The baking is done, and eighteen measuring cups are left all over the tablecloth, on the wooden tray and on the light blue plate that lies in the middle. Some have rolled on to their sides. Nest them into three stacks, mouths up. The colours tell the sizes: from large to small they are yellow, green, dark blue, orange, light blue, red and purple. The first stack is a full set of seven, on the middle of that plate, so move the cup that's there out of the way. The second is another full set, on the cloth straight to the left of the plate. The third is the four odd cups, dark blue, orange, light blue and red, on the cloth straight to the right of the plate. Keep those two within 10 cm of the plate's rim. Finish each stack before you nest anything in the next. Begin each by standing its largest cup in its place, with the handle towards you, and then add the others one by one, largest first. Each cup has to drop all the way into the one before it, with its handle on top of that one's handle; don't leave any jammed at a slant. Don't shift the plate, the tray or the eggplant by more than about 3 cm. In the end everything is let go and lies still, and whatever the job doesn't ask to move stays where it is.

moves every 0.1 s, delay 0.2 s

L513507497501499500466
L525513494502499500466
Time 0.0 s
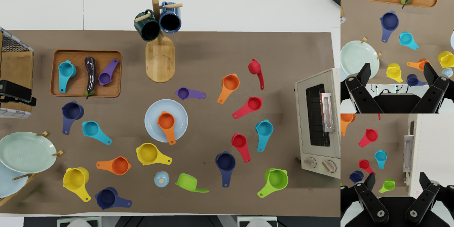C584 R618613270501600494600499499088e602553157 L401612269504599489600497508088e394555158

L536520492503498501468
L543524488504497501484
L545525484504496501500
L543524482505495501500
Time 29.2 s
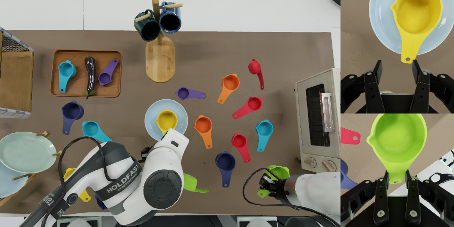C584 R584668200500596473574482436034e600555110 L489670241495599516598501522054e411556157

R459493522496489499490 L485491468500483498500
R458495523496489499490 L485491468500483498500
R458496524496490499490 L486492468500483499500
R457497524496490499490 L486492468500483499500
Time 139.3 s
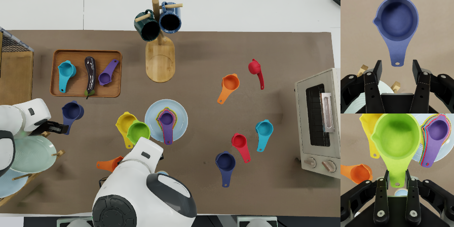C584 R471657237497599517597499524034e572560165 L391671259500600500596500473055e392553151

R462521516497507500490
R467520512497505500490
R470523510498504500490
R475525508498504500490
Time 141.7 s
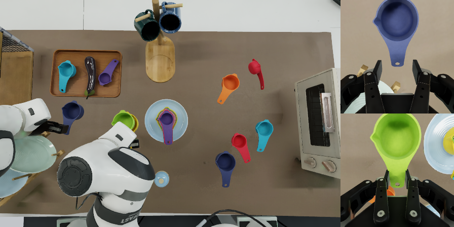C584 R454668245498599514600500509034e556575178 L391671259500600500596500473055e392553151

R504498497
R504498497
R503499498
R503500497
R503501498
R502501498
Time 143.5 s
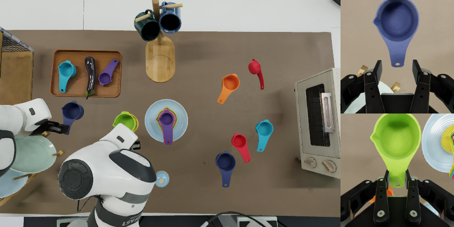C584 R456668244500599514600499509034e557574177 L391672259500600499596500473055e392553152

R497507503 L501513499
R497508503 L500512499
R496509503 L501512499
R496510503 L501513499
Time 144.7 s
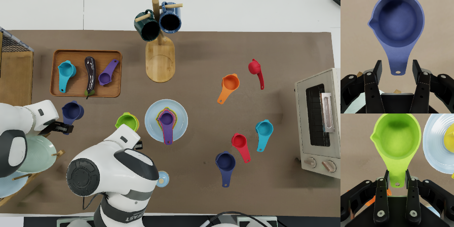C584 R457673244499599514600499510034e557575177 L390679259499600499596501473055e393554156

R494515505 L501507498
R494515505 L501506498
R494512505 L501506499
R494509505 L501506499
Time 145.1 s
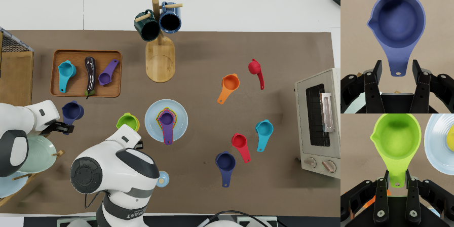C584 R457676244499599513599500510034e556575178 L390680259499600499596501473055e393554157

R494507505 L502505499
R494506505 L502503499
R494506504
R495504503
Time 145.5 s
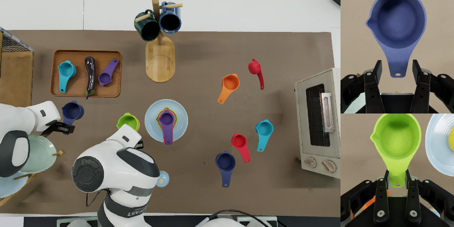C584 R457677244499599514600500510034e556576178 L391682259500600499596500474055e393554157

R495502502
R496499502
R496498502
R498498500
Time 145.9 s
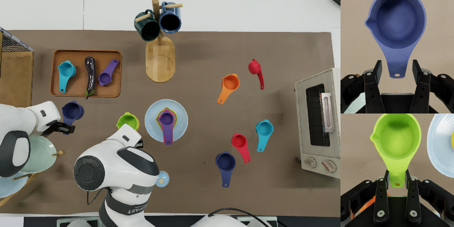C584 R456679245499599514600500509034e556577179 L391682259500600500597500474055e393554157

hold
hold
hold
hold
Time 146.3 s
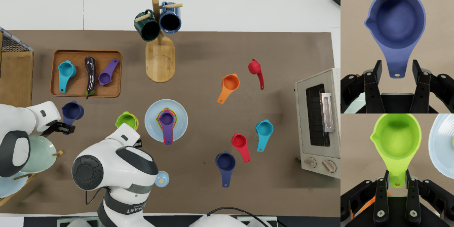C584 R455678245498599514600501509034e555577179 L391682259500600500596500473055e393554157

R502500500
hold
hold
hold
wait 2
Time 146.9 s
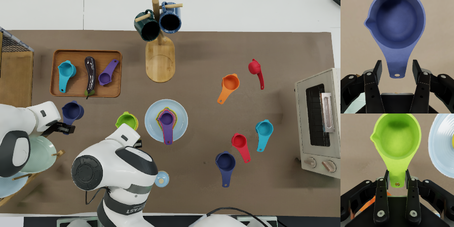C584 R455678245499599514600500509034e555577179 L391682259500600500596500473055e393554157

R500500500500500500520 L500499500500501500460
R500500500500500500520 L500499500501501500460
R501486500500500500520 L500498500501500500460
R501473499500501500513 L500498500500500500465
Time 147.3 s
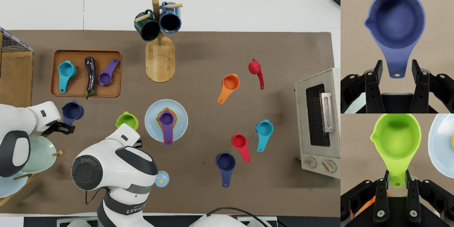C584 R455678245499599514600500509037e555577179 L391682259500600500596500473044e393554157

R513469504500503500500 L500489499500500500467
R526469508500505500500 L500480499500500500467
R539477511499506500500 L502470498500499500467
R548485513498507501500 L504463497499497500490
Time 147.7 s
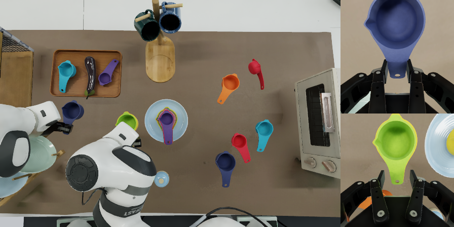C584 R456672247500599516600499507054e556576178 L391681259500600501596500473034e393554156

R553492511497508501500 L510463495499496501490
R554496509497508502500 L516465494499494501490
R553498507497507502500 L523472493498493501490
R551498506498507503500 L526477492498492501490
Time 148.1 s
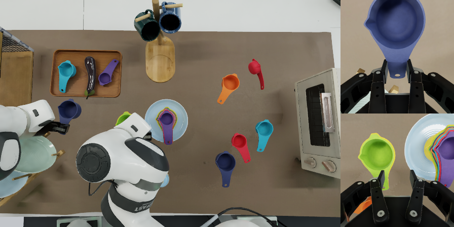C584 R469668255503599516600497499054e561572178 L394671259501600501596499474034e393553151

R550499506498507503500 L529481492498492502490
R549499507498507504500 L529484493498492502490
R549499507498507504500 L530486492498492502490
R549500508499507504500 L530487492498492502490
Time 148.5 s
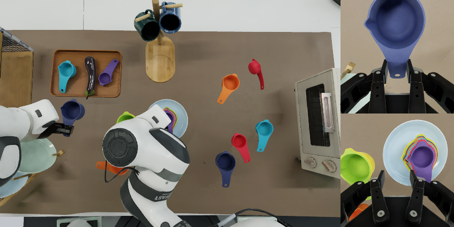C584 R481668260505599516600496492054e566569177 L402666257501600501598499478034e393552147

R549500508499506504500 L530488492499492502490
R548500507499506504500 L530489492499492501490
R548500507498506504500 L530490492499492501490
R548500507498506504500 L531490491498492501490
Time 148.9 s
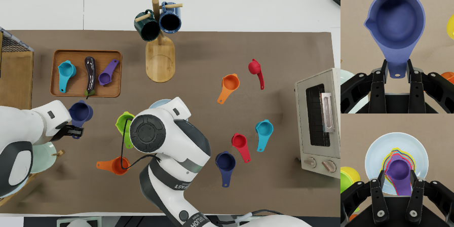C584 R494669266506598516599496483054e571566176 L412663255501600501599499483034e394552145

R547500508498505504500 L531491491498492501490
R547500508499505505500 L532491492498492501490
R547501508499505505500 L532491492498492501490
R547501508499505505500 L532492492498492501490
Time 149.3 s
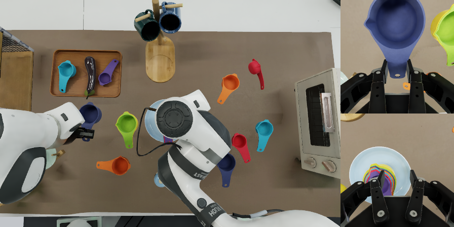C584 R508669272508598515597496475054e575564176 L422662253501600500599499488034e395552143

R546501507499505504500 L532493492498492501490
R546500507499505504500 L532493492498492501490
R545501508499505504500 L532495493498492501490
R544501508499505505500 L533496494498492502490
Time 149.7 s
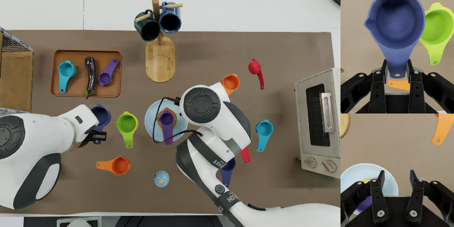C584 R523670279510598515594496467054e579563176 L434660250501600500600499493034e397552143

R544502508499505505500 L533498494498492502490
R544502508499505505500 L533500495498492502490
R531501503500503505500 L523502498498493501490
R527502502500503505500 L521505500498493501490
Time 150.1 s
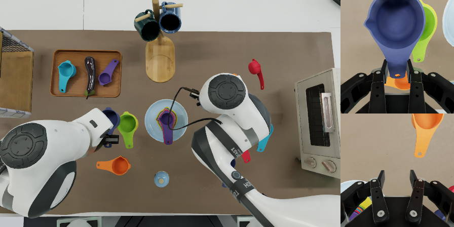C584 R535670284511598514592496461054e581563177 L442659247501600500600499498034e398552143

R524502500500502505500 L519507501498493501490
R524503500499502505500 L520508502498494501490
R519502498499501505500 L517507503498495501490
R516504498500501505500 L514508504498495501490
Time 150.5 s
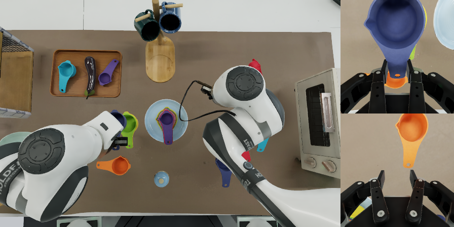C584 R545671288511598514589496455054e583563178 L449660245501600500600499502034e399552144

R513506498500501505500 L510509505499495501490
R511507497500500505500 L509510506499495501490
R510507497500500505500 L508510506499495501490
R509507497499500505500 L508510506499495501490
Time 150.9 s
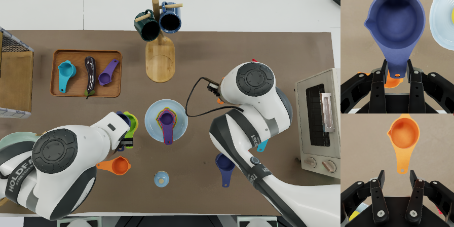C584 R549671290512598514588496453054e584563178 L452661244501600499600499503034e400552145

R509507498499500505500 L507509506500496501490
R509508499499500504500 L507509506500496501490
R508508499500500504500 L507508506500496501490
R505507498500499504500 L505507505500496501490
